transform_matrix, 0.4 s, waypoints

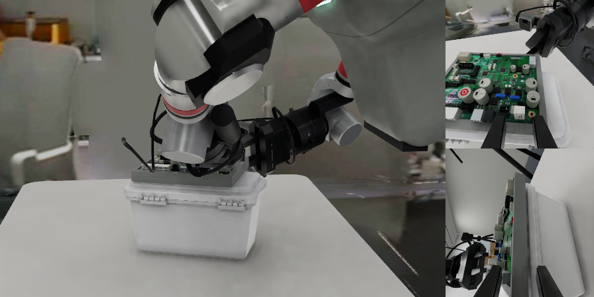R 99 -436 160, 86 43 -26, -12 -32 -94, 37. L 175 -268 194, -24 -91 -34, -97 25 0, 28. Camera 289 1011 492, -10 -97 -21, -99 10 0
right matrix: 0.491 -0.115 0.863 0.099 -0.840 -0.324 0.435 -0.436 0.229 -0.939 -0.256 0.160; gripper: 0.037
left matrix: -0.086 -0.968 -0.238 0.175 -0.334 0.253 -0.908 -0.268 0.939 0.001 -0.344 0.194; gripper: 0.028

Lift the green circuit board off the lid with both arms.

right matrix: 0.496 -0.113 0.861 0.119 -0.838 -0.324 0.440 -0.424 0.229 -0.939 -0.256 0.155; gripper: 0.036
left matrix: -0.087 -0.967 -0.239 0.169 -0.333 0.254 -0.908 -0.289 0.939 0.000 -0.344 0.187
